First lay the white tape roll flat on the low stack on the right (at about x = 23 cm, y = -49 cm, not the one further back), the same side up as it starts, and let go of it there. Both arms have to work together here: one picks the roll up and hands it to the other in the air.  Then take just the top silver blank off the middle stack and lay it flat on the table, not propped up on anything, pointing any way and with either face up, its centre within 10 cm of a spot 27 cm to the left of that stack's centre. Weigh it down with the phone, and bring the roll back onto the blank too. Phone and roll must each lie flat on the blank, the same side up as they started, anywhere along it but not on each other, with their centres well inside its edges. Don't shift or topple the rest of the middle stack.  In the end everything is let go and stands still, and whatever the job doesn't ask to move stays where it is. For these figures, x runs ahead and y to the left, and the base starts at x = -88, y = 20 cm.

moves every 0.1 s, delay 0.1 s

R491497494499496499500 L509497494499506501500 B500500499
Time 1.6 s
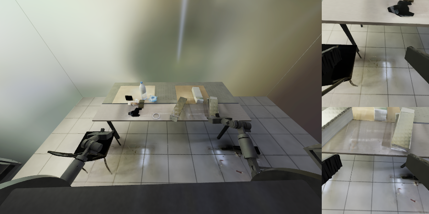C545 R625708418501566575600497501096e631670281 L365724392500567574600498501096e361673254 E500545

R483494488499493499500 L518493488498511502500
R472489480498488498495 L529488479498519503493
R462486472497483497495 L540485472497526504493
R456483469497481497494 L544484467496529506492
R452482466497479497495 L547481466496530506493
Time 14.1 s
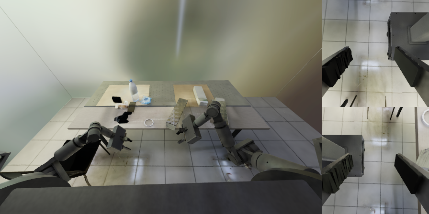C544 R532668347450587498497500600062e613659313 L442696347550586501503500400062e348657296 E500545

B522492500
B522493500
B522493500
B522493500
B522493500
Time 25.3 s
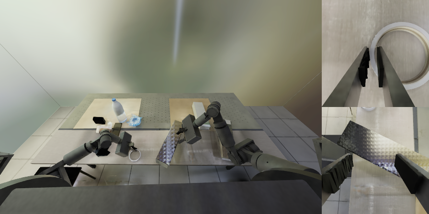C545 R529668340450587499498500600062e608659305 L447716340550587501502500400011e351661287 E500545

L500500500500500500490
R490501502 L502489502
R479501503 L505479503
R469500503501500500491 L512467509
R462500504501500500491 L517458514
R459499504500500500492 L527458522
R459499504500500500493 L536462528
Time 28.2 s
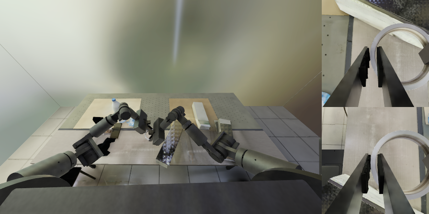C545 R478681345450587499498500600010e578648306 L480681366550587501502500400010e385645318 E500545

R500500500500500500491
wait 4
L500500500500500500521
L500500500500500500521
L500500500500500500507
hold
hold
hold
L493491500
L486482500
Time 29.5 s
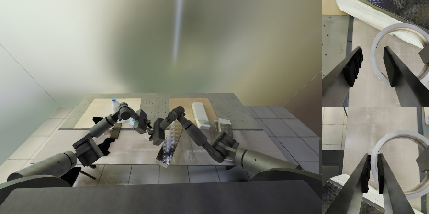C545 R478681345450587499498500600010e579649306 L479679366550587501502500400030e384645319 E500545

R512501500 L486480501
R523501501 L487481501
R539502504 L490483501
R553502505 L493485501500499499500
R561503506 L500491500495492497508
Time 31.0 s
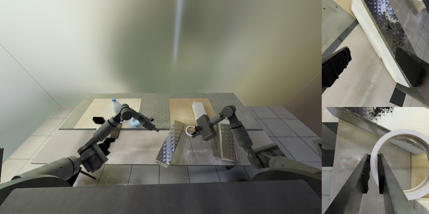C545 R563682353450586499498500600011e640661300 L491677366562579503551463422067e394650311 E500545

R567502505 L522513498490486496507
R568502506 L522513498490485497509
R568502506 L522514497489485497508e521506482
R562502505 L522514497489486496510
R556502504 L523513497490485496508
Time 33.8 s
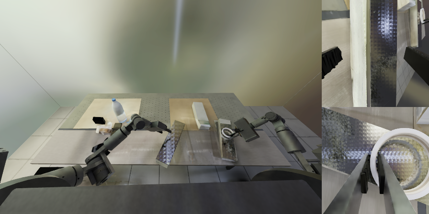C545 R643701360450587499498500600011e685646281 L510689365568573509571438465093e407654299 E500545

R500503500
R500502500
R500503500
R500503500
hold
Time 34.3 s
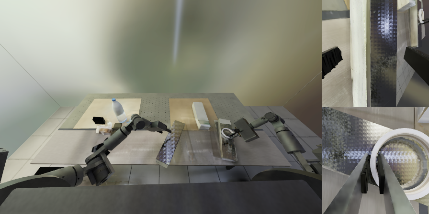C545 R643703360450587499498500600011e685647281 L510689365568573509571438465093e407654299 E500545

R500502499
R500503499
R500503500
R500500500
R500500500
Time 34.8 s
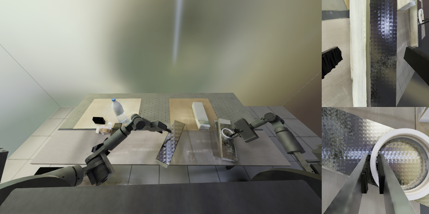C545 R643703360450587499498500600011e685647281 L510689365568573509570438465093e407654299 E500545

R500500500
R500499500
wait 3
R500500500
R500499500
R500499500500500500524
R500500500500500500524
R500500500500500500509
hold
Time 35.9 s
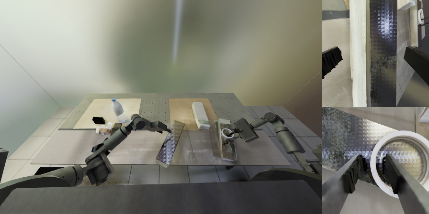C545 R643703360450587499498500600034e685646282 L510689365568573509571438465093e408654299 E500545

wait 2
R501491500 L505507498
R501482500 L510515495
R501473500 L510517493499499501500
R502467500 L509516494
R502475501 L507515496e498500501
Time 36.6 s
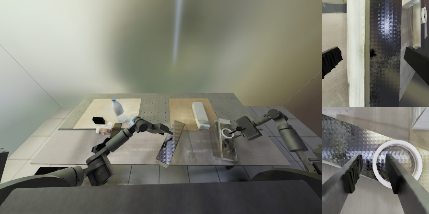C545 R643693359450587498498501600034e686645283 L514694364568573510571438466093e409654298 E500545

R501483502 L503514497e495501503
R501492501 L499508499
L500503500
hold
hold
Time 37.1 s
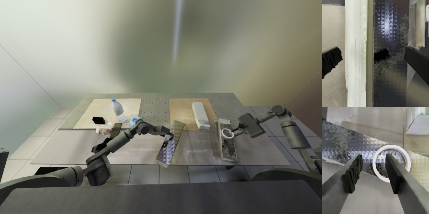C545 R644687360450587499498500600034e688643284 L515699363568573510571438467093e408654298 E500545

hold
L500501499
L500502499
L500503499501501500500
L500503499
L499503499
L499503500
L500503500e494500505
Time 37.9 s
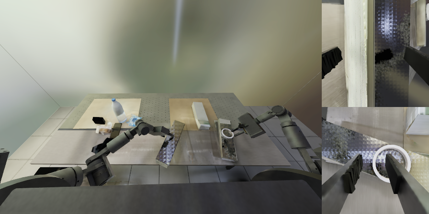C545 R644687360450587499498500600034e688643284 L515700363568573510571439465093e408654298 E500545

L500503500e494499505
L499503501
L500502500
L500502500
L500503500
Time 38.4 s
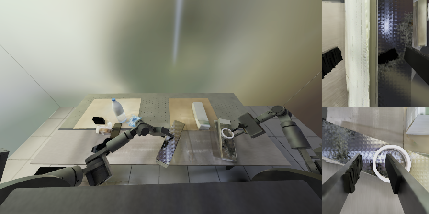C545 R644687360450587499498500600034e688643284 L515701363568573510571439465093e407654299 E500545

L500503500
L500503500
L500503499
L500500500
hold
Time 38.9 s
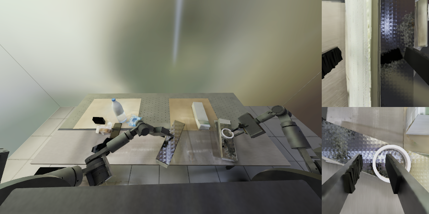C545 R644687360450587499498500600034e688643284 L515702363568573510571439465093e407654299 E500545

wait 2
L499501500
L498501500
L494501503
L491501505
L493501503
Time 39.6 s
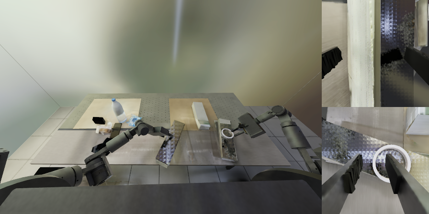C545 R644687360450587499498500600034e688643284 L514702364568573510571439465094e406654299 E500545

L493501503
L492501504
L492501504
L494501503
L495501503
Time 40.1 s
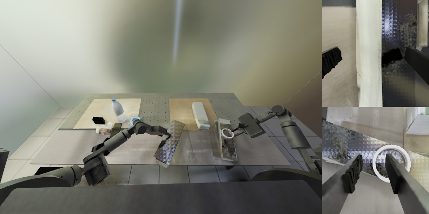C545 R644687360450587499498500600034e688643284 L510702365568573510571439465094e403655300 E500545

L494501503
L494501503
L495501503
L496500502
L496500502
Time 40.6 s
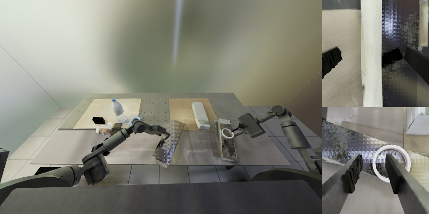C545 R644687360450587499498500600034e688643284 L507702367568573510571439465094e401655300 E500545

L496500502
L496500502
L497501501
L498495501
L499489500
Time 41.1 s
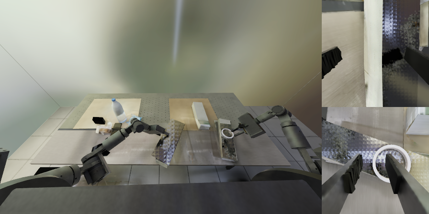C545 R644687360450587499498500600034e688643284 L506701367568573509571439465094e400655301 E500545

L500493501
hold
hold
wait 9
L499500500498500495495
L498500501495500491495
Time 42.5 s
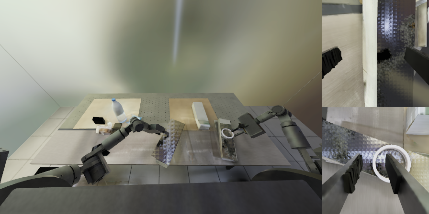C545 R644687360450587499498500600034e688643284 L506698368570571509569436466091e399655301 E500545

L495500502492500487489
L495499503491500483490
L496498502491499482486
L499495500490499481488
L501495499492500485490
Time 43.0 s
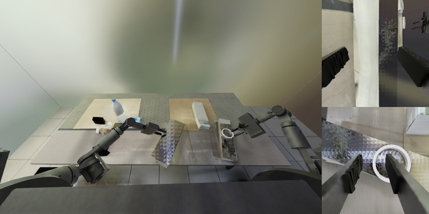C545 R644687360450587499498500600034e688643284 L504697368588548500547415477072e395657300 E500545

L502495500494500489493
L505491498493500487487
L508488497492500484489
L506491497493500488492
L504494498495500492494
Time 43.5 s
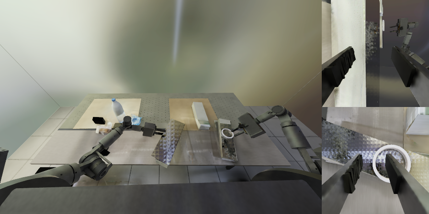C545 R644687360450587499498500600034e688643284 L507692367598520495520402491050e398656301 E500545

L503497500498500495460
L501499501500500499460
L500500500500500500476
L500500499500500500488
hold
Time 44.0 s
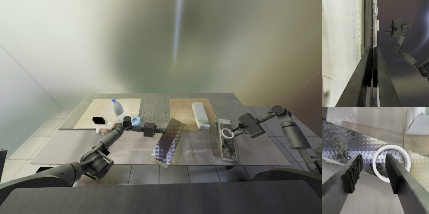C545 R644687360450587499498500600034e688643284 L508691367599516494516402492002e399656302 E500545

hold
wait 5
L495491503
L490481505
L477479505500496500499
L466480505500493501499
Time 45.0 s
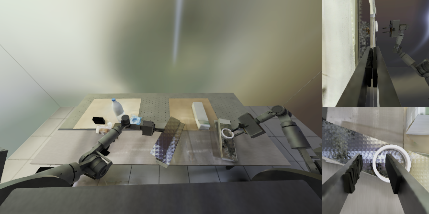C545 R644687359450587499498500600034e688643284 L503684368599516497516401493002e393659297 E500545

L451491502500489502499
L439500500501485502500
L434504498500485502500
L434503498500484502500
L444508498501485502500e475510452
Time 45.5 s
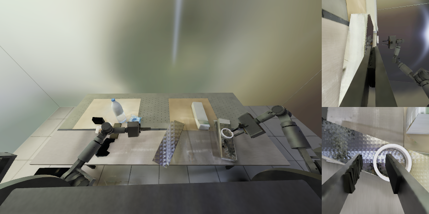C545 R644687360450587499498500600034e688643284 L474681369596519521520402497000e375668279 E500545

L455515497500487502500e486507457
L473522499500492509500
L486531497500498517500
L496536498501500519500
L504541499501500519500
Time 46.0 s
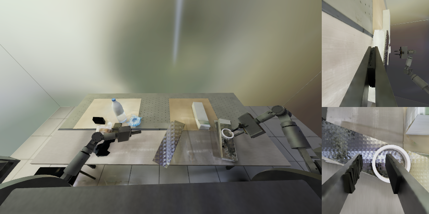C545 R644687360450587499498500600034e688643284 L456693368586536536539408499000e366670264 E500545

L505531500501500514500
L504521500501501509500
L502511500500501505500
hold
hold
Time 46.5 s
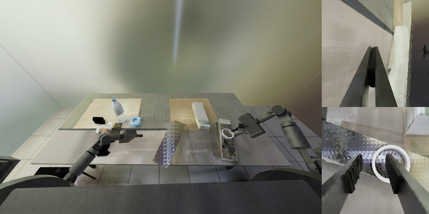C545 R644687360450587499498500600034e688643284 L458705368577552536557418498000e370670266 E500545

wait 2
L510496498501502501514
L520493497501505503510
L533489496502509506523
L543485495503511508521
L551481494503513510532
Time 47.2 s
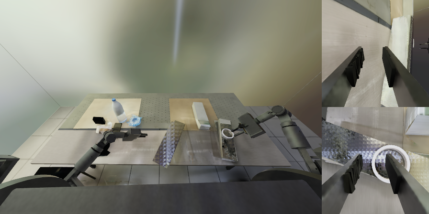C545 R644687360450587499498500600034e688643284 L469702366577557529562422491030e376669273 E500545

L556480494503515511527
L555479495503515509530
L552481495503514509524
L540490495503510507515
L529498495502506504510
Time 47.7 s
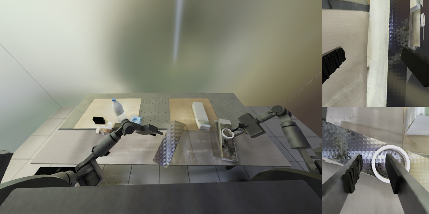C545 R644687359450587499498500600034e688643284 L499693363569571511570436468091e395661293 E500545

L522506494501503502500
L518510493
L514512493
L511513494
L505507496
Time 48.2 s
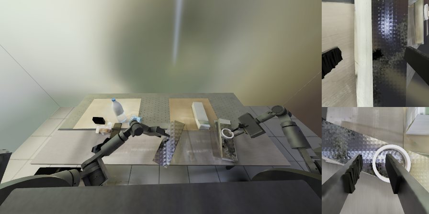C545 R644687360450587499498500600034e688643284 L508698360568572510571438466093e402658294 E500545

L501502498
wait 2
L499501500
L499502500
L500503500
L500503500
L499503500500501501500
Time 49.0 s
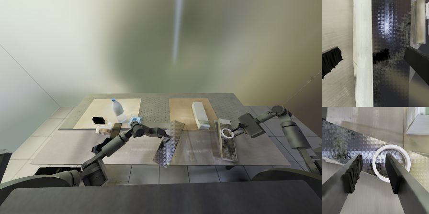C545 R644687360450587499498500600034e688643284 L508699360568572510571438466093e403658293 E500545

L499503500
L500502501
L500502500
L500502500
L500503500
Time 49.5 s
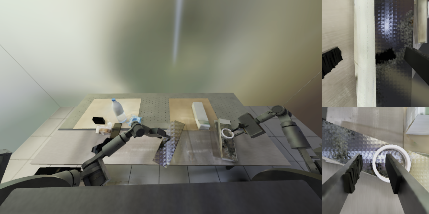C545 R644687360450587499498500600034e688643284 L508700360568573509571439465093e403658294 E500545

L499503500
L499503500
hold
L500502500
L500502500
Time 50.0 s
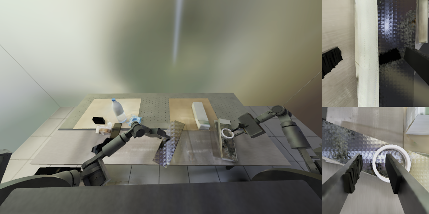C545 R644687360450587499498500600034e688643284 L508701360568573509571439465093e403658293 E500545

L500502500
L500500500
hold
hold
hold
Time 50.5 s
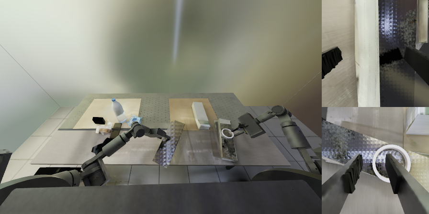C545 R644687360450587499498500600034e688643284 L508701360568573509571439465093e403658293 E500545

L500501500
L499502500
L497502501
L495501502
L495501502
L495501502
L496501502
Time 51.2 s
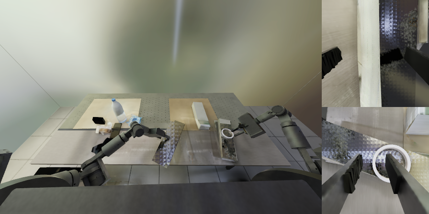C545 R644687360450587499498500600034e688643284 L507702360568573509571438465094e402659294 E500545

L497501502
L496500502
L496500502
L497500501
L497500501
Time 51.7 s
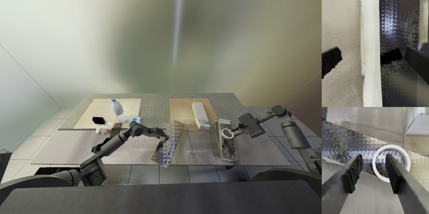C545 R644687360450587499498500600034e688643284 L505702361568573509571439465094e401659294 E500545

L498495501
L499489500
L500492501
L500499501
hold
